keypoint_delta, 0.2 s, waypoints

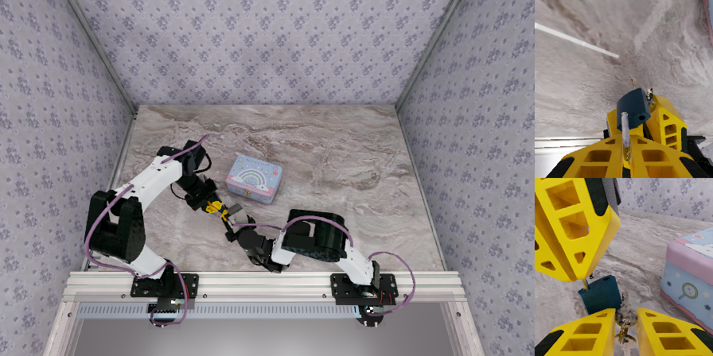R -127 878 384, -55 13 83, 83 -2 56, 13. L -162 842 384, 45 87 -19, 79 -29 54, 4. Camera 945, 0 86 50, 100 0 0

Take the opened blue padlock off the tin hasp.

R503500507520500515499500498 L501503502495501484503495486
